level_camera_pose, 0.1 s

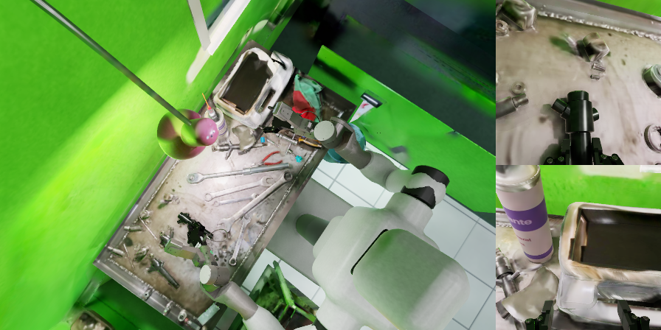R 60 1071 272, -72 59 35, 43 -1 90, 70. L -233 1186 -131, -42 69 59, 54 -33 77, 23. Camera 1212, -1 100 9, 100 1 0
R515768318428559535543499590070 L442796217458569559554467577023

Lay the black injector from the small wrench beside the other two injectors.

L442797217458569559555467577040
